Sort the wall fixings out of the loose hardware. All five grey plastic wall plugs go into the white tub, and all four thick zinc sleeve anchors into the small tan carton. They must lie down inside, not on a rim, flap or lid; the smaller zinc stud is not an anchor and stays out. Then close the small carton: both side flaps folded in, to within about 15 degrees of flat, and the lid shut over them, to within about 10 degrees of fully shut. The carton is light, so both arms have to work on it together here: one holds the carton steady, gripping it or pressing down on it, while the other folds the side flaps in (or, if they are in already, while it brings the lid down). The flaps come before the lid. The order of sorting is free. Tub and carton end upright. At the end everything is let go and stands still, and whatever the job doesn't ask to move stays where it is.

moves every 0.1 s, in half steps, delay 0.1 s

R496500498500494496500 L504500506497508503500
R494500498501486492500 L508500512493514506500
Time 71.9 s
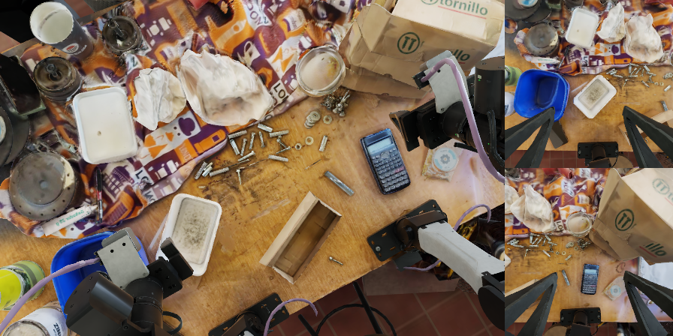C587 R572662285478588543588499547090 L450664220479589540588499547090

R488508497503472482493 L516514524485528511490
R481516494504458474493 L523524533480540516490
R475544492506442464487 L530554543472556521483
R473570491506430455490 L533580551467568527488
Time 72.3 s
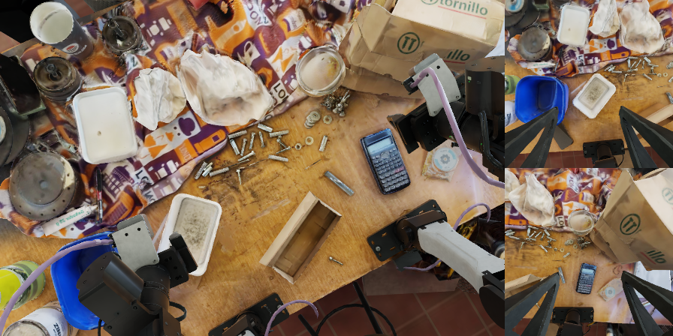C587 R569663285479589541581492558082 L453666224482591537594505534078

R471600492506418448484 L536618558460580529479
R467604497511408448489 L537634567457590530484
R464612502514402452483 L534640575460596529478
R463616506513400453488 L534638579462600528486
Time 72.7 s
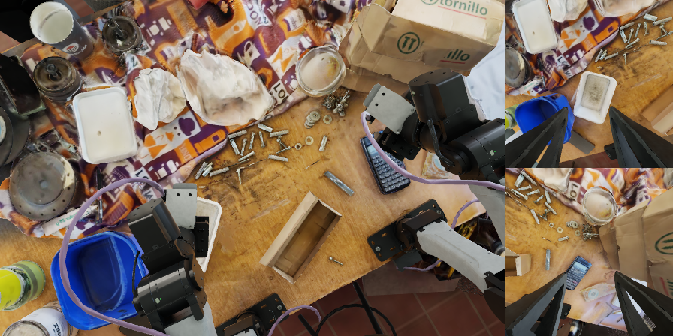C587 R564681281487594531547478586062 L462686234486596524598516490051

R459616509512398455483 L536634580465604522483
R456618512510396456489 L538632581466606518490
R454612511507394457486 L537622576467604512492
R455608509506392459491 L540612571468602510500
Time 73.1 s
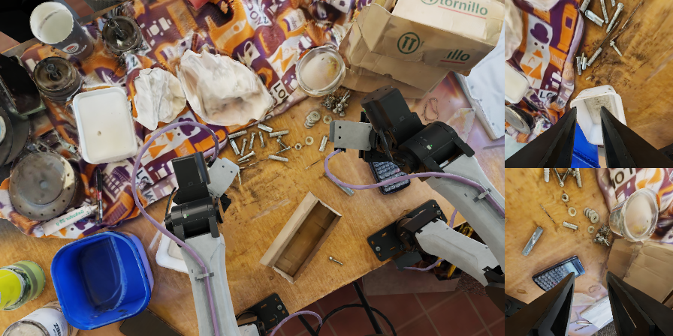C587 R559701279495597525493474596041 L470709246488599510578516439030

R456596507503392462490 L534588564474590506500
R457590504500392463494 L529570560480580502500
R461572501498394464500 L517556537487558501500
R462562497493398465500 L509550521488540502500
